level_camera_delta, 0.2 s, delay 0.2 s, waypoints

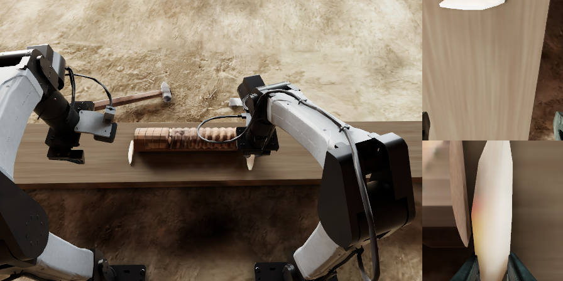R 136 630 308, 0 100 0, 100 0 3, 23. L -286 547 291, 2 100 1, 2 1 -100, 96. Camera 1015, 3 88 48, 100 -4 0

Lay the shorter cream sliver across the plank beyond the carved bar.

R500507498499500500477 L499501500500500500501
